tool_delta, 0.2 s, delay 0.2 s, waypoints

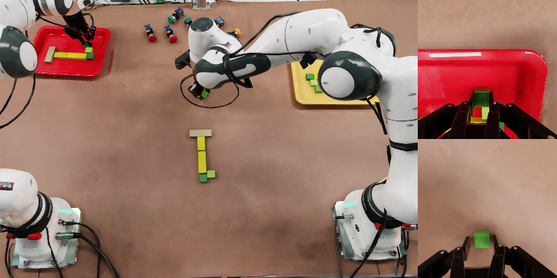R -32 997 650, -1 100 -2, 71 2 70, 44. L -548 993 912, -1 100 -5, 100 0 -7, 27. Camera 1016, -1 91 41, 100 1 0

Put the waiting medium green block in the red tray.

R501502502498501499460 L501499498500501500516
